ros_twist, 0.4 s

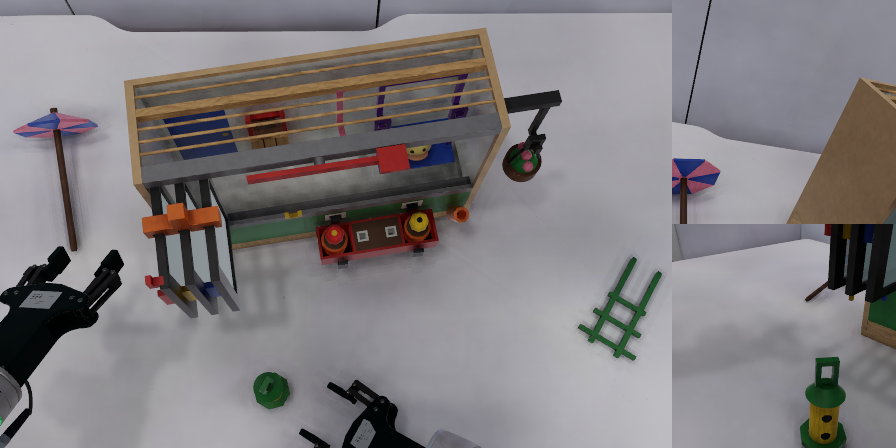R 200 16 41, 46 73 -50, 85 -53 0, 49. L 330 238 190, 81 -31 -50, -16 -93 33, 53. Camera 156 4 868, 30 0 -96, -1 -100 0

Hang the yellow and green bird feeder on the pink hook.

right_twist: {linear: {x: -0.003, y: 0.023, z: -0.009}, angular: {x: 0.00, y: -0.01, z: 0.04}}
right_gripper: {position: 0.049}
left_twist: {linear: {x: 0.000, y: 0.000, z: 0.000}, angular: {x: 0.00, y: 0.00, z: 0.00}}
left_gripper: {position: 0.054}
